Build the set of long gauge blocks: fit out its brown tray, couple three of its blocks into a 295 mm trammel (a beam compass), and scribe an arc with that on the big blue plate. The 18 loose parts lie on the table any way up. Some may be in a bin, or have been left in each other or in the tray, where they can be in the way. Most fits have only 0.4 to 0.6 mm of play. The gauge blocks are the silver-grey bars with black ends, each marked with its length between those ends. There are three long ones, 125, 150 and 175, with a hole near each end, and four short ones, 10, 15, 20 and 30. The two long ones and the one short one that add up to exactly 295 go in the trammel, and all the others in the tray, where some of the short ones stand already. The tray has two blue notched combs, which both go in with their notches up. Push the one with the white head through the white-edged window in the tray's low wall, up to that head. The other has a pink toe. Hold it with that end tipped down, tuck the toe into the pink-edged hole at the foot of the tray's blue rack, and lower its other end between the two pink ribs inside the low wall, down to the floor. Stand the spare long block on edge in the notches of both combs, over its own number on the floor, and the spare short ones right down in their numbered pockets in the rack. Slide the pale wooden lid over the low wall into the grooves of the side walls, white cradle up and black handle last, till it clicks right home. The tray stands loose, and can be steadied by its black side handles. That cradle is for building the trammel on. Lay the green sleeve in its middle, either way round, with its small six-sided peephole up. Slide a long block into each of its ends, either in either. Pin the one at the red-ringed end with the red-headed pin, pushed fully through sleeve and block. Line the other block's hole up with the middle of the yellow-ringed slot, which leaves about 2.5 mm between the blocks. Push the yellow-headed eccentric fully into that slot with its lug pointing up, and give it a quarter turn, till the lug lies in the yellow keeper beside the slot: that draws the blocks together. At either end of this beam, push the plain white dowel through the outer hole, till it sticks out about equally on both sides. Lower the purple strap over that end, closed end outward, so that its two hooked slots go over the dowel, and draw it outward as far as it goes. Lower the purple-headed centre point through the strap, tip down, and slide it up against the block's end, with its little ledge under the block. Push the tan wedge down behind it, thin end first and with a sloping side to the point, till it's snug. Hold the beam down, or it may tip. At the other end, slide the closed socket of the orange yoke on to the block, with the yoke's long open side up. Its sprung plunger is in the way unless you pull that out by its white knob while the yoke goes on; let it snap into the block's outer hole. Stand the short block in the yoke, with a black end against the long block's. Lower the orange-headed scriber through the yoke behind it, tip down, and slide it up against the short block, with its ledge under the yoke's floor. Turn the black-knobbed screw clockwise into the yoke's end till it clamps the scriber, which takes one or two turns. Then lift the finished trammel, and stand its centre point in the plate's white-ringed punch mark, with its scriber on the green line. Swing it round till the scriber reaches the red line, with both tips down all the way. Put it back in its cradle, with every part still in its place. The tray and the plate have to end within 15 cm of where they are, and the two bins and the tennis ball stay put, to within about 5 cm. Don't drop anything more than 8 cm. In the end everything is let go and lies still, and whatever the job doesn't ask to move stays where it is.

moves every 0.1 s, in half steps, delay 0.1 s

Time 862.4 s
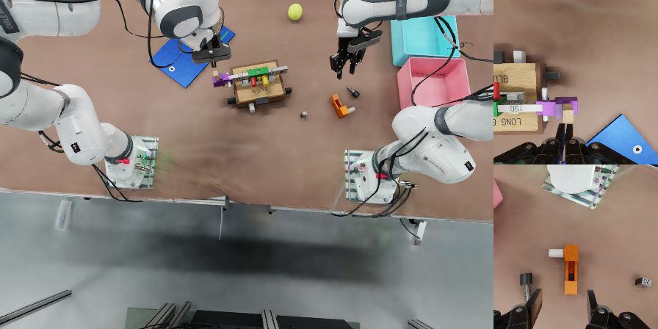C577 R603719385521586454409500458050e653599335 L476703387499600500402500480002e384592321

hold
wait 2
Re525510513
Re550522525
Re572536538
